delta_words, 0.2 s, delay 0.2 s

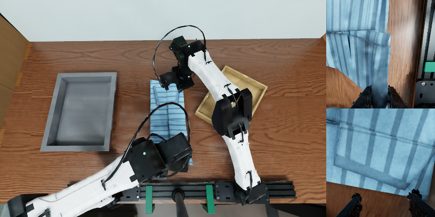R 50 728 377, -17 98 -3, -31 -3 95, 39. L -29 630 43, 5 100 8, -5 8 -100, 12. Camera 799, -3 94 35, 100 3 0

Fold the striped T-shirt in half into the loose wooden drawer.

R right 0 tipaway 0 close 1 L right 8 up 99 tipaway 18 ccw 2 tipright 2 close 12
